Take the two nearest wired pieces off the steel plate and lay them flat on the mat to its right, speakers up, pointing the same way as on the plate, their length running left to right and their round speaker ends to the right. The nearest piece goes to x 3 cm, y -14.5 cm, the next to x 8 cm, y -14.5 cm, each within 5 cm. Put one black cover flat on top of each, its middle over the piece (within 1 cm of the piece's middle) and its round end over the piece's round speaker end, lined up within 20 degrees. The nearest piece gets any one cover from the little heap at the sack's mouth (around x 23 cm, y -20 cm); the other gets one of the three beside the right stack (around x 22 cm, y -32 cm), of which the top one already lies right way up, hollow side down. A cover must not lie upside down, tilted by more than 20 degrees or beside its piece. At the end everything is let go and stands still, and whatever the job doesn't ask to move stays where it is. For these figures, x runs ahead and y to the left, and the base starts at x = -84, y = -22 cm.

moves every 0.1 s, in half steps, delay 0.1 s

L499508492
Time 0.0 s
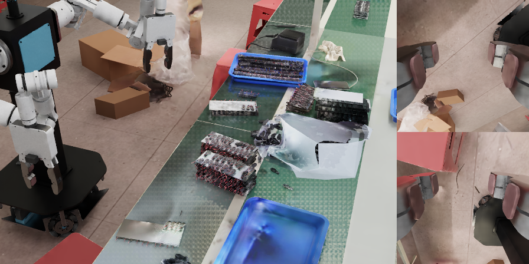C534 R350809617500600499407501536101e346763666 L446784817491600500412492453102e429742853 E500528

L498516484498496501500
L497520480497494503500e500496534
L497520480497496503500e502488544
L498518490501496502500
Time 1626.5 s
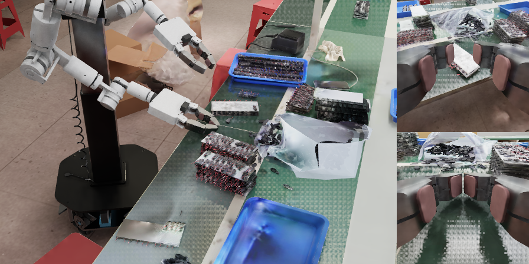C534 R516776666588528463460503408013e349703693 L508739730566546441432504426046e379726843 E500528

hold
hold
hold
hold
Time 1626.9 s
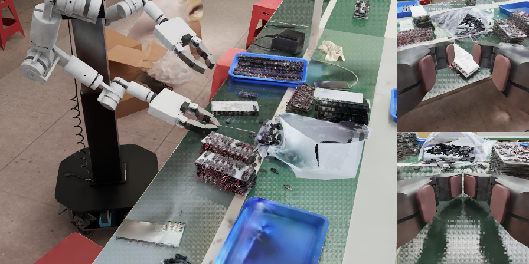C534 R516776666588528463460503408013e349703693 L508739730566546441432504426045e379726843 E500528

hold
hold
hold
hold
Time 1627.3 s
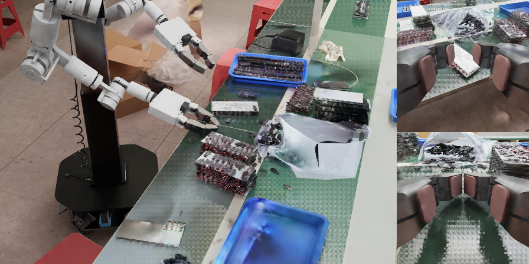C534 R516776666588528463460503408013e349703693 L508739730566546441432504426045e379726843 E500528

hold
hold
hold
hold
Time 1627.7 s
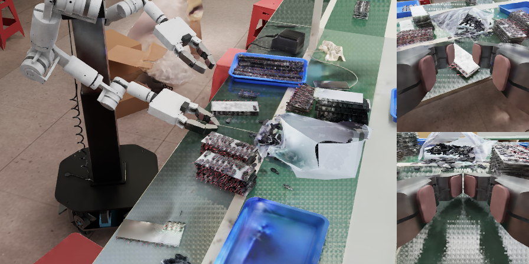C534 R516776666588528463460503408013e349703693 L508739730566546441432504426045e379726843 E500528

hold
hold
hold
hold
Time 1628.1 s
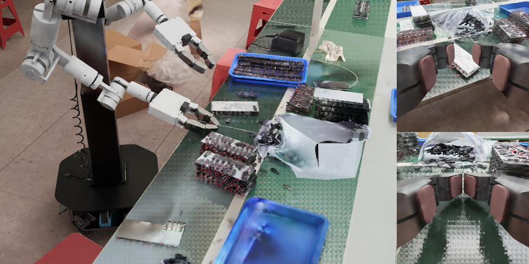C534 R516776666588528463460503408013e349703693 L508739730566546441432504426045e379726843 E500528

hold
hold
hold
hold
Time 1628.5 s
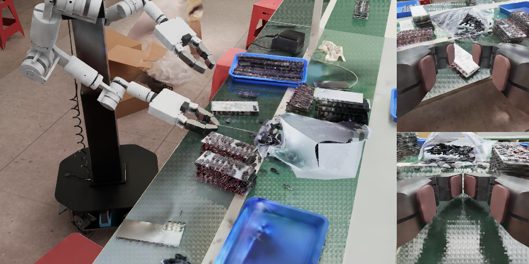C534 R516776666588528463460503408013e349703693 L508739730566546441432504426046e379726843 E500528

hold
hold
hold
hold
